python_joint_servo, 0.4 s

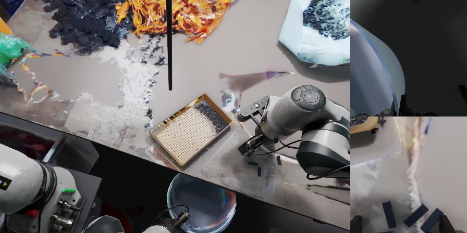R joints 113 -78 -108 -150 -98 113 36, 321 -194 4, -2 6 -100, 72 -69 -6, 89. L joints -6 -78 -125 -145 -109 139 79, 17 -11 -54, 29 -18 -94, -81 49 -34, 5. Camera 0 3 851, 38 10 -92, 27 -96 1
right.servo_j([1.974, -1.360, -1.892, -2.626, -1.710, 1.964, 0.629])
right.gripper.move(0.089)
left.servo_j([-0.109, -1.370, -2.182, -2.525, -1.900, 2.425, 1.374])
left.gripper.move(0.005)

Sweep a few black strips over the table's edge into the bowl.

right.servo_j([2.120, -1.365, -1.888, -2.624, -1.707, 1.951, 0.673])
left.gripper.move(0.000)
